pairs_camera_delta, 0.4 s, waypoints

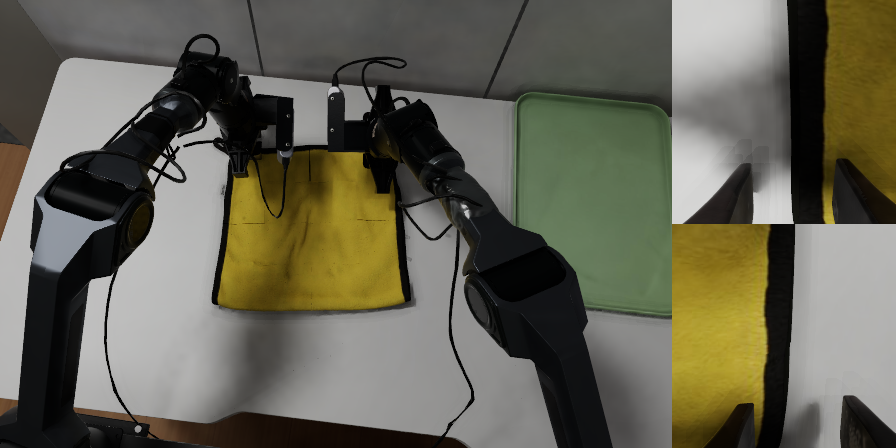R 61 -133 946, -13 -6 99, 0 -100 -6, 37. L -136 -133 954, 12 27 96, 1 96 -27, 36. Camera 867, 0 -35 -94

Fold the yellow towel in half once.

R: position x=+8 y=+40 z=+4 rotation rx=-11.7 ry=-0.2 rz=+6.9 grip=-1 | L: position x=+6 y=+14 z=+3 rotation rx=+0.5 ry=-3.2 rz=+8.7 grip=+1
